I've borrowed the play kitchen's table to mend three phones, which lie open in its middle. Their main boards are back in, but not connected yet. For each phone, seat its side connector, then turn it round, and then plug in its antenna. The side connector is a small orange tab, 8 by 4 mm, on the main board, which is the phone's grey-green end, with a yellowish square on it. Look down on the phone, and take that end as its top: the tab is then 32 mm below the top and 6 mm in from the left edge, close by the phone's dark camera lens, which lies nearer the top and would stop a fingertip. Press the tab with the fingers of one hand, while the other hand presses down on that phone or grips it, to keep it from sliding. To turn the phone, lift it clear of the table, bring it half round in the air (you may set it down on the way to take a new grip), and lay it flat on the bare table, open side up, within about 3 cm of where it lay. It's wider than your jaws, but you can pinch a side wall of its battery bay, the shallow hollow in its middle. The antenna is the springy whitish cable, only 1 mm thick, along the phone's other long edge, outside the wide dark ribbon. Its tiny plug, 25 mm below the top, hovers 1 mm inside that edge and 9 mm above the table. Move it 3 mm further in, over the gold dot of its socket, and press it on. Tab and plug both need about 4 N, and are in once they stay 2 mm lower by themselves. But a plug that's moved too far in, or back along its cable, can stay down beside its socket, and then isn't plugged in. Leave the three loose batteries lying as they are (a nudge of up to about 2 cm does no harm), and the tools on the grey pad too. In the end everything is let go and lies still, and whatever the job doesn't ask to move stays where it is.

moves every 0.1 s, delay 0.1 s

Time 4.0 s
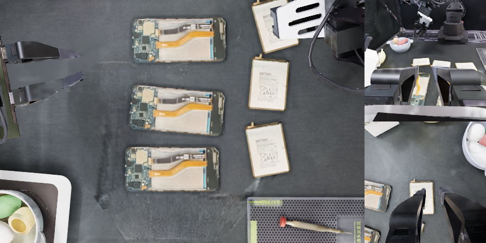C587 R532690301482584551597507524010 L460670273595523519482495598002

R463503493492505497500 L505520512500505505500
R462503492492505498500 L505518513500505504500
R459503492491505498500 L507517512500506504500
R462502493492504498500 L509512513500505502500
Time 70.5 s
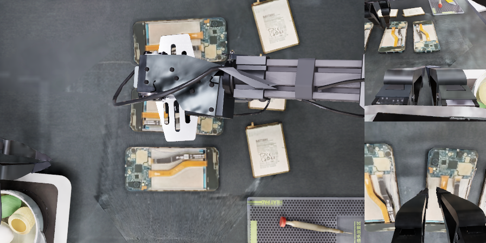C587 R494711263520598501511498401010 L442696240586550491511500599000

R502488478496463502500
R499490488493452501500
R497490495491447500500
R497491497491446500500
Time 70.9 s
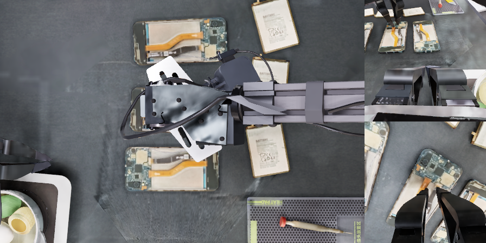C587 R496711257519598503561490422010 L442696240586550491511500599000

R496491497490446500500
R495490497490446500500
R497491490493459499500
R499493484497473497500
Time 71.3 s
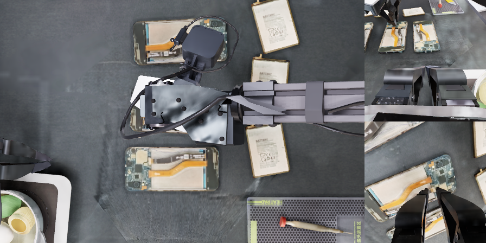C587 R497710257520598503595481475010 L442696240586550491511500599000

R501495478499479496500
R501495477500481496500
R499495482500486498500
R499496485501488499500
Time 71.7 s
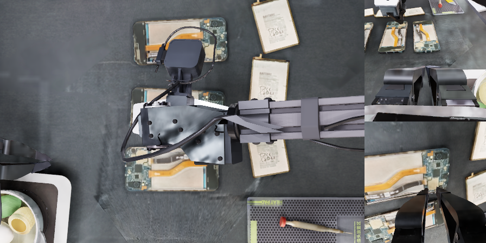C587 R500710252526596506597475496010 L442696240586550491511500599000

R498496488501489499500
R498495487501490499500
R498496488501491499500
R497497488500491500500
